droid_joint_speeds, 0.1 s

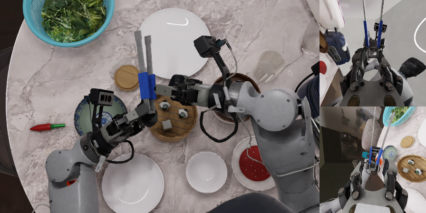R joints -79 -86 93 -131 -37 31 76, 425 -98 318, 65 65 -38, 8 -56 -83, 60. L joints 64 -86 -69 -66 -38 -12 -76, 407 -43 286, 6 -90 43, 9 44 89, 27. Camera 225 19 1153, 20 -10 -98, -46 -89 0

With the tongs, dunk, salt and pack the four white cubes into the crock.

[0.26, 0.68, -0.37, 0.17, 0.07, -1.19, -0.04, 0.50, -0.22, 0.58, 0.36, -0.41, -0.32, 1.43, 0.31, 0.92]
